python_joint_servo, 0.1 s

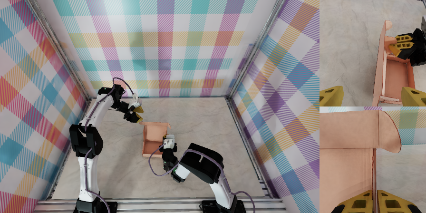R joints 54 122 37 80 53 6, 352 -49 96, 100 1 -7, 1 -100 -2, 1. L joints -9 129 126 -81 55 71, 426 100 210, -8 -81 -57, -98 -3 18, 57. Camera -56 -8 860, 64 0 -77, -1 -100 -1
right.servo_j([0.946, 2.129, 0.646, 1.388, 0.934, 0.113])
right.gripper.move(0.001)
left.servo_j([-0.156, 2.249, 2.195, -1.416, 0.961, 1.240])
left.gripper.move(0.057)

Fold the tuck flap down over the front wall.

right.servo_j([0.950, 2.140, 0.615, 1.456, 0.958, 0.062])
right.gripper.move(0.000)
left.servo_j([-0.156, 2.249, 2.195, -1.416, 0.963, 1.240])
left.gripper.move(0.058)
